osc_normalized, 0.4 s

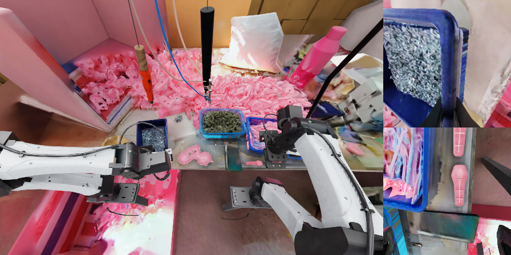R 156 -339 137, 18 -4 -98, -98 0 -18, 97. L 150 150 112, 63 11 -77, -75 -16 -64, 10. Camera -85 -48 663, 56 3 -82, 3 -100 -2

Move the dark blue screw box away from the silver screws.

[0.000, 0.000, 0.000, 0.000, 0.000, 0.000, -1.00, 0.302, 0.188, 0.004, 0.008, -0.004, 0.097, 1.00]
